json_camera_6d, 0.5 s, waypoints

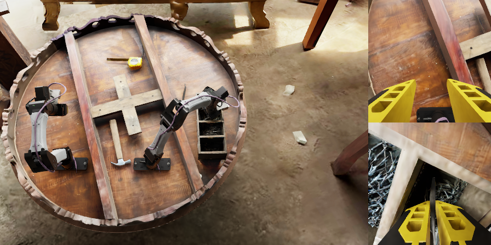R 157 -38 1811, 11 38 92, 49 78 -38, 8. L -646 -66 1655, 0 0 100, 100 1 0, 49. Camera 1670, 0 -45 -89
{"right": {"position": [0.157, -0.038, 1.811], "rotation": [0.865, -0.491, 0.103, 0.490, 0.783, -0.384], "gripper": 0.008}, "left": {"position": [-0.646, -0.066, 1.655], "rotation": [0.012, -1.000, -0.003, 1.000, 0.012, -0.003], "gripper": 0.049}}

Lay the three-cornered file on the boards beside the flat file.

{"right": {"position": [0.153, -0.082, 1.742], "rotation": [0.808, -0.583, 0.092, 0.572, 0.736, -0.362], "gripper": 0.000}, "left": {"position": [-0.646, -0.066, 1.655], "rotation": [0.013, -1.000, -0.001, 1.000, 0.013, -0.004], "gripper": 0.050}}
